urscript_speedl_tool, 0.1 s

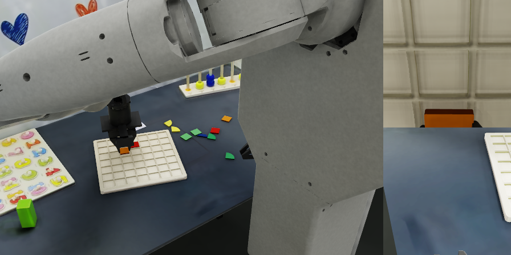R 125 660 823, -91 33 -25, -26 1 97, 10. L -186 753 964, 0 100 1, -97 0 -24, 24. Camera 779, 0 58 81, 100 0 0

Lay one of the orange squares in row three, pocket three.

speedl(in_tool([0.000, 0.000, 0.000, 0.00, 0.00, 0.00]), a=5) # right
rq_move(225) # right
speedl(in_tool([0.003, -0.003, 0.002, 0.00, 0.00, 0.00]), a=5) # left
rq_move(200) # left
